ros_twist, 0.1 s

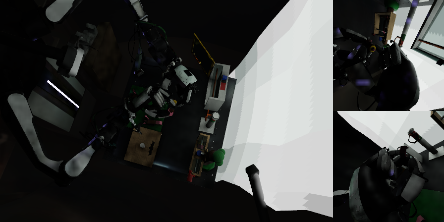R 470 1 178, 91 14 -39, -19 -69 -70, 23, tips 19 96 72, 20 48 77, 16 74 8, 35 72 0, 52 73 -14. L 476 30 175, -14 -99 2, 99 -14 2, 28, tips 33 -96 69, 30 -40 70, 21 -72 11, 36 -69 -3, 50 -67 -14. Camera 531 -268 1162, -7 25 -97, 97 26 0

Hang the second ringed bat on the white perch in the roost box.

right_twist: {linear: {x: 0.025, y: 0.033, z: 0.016}, angular: {x: -0.23, y: -0.11, z: 0.54}}
right_gripper: {position: 0.000}
right_thumb: {thumb_x: 0.000, thumb_y: 0.000, thumb_z: 0.000}
right_index: {index_x: 0.000, index_y: 0.000, index_z: 0.000}
right_middle: {middle_x: 0.000, middle_y: 0.000, middle_z: 0.000}
right_ring: {ring_x: 0.000, ring_y: 0.000, ring_z: 0.000}
right_little: {little_x: 0.000, little_y: 0.000, little_z: 0.000}
left_twist: {linear: {x: 0.000, y: 0.070, z: 0.000}, angular: {x: 0.00, y: 0.00, z: 0.00}}
left_gripper: {position: 0.034}
left_thumb: {thumb_x: 0.000, thumb_y: 0.000, thumb_z: 0.000}
left_index: {index_x: 0.000, index_y: 0.000, index_z: 0.000}
left_middle: {middle_x: 0.000, middle_y: 0.000, middle_z: 0.000}
left_ring: {ring_x: 0.000, ring_y: 0.000, ring_z: 0.000}
left_little: {little_x: 0.000, little_y: 0.000, little_z: 0.000}
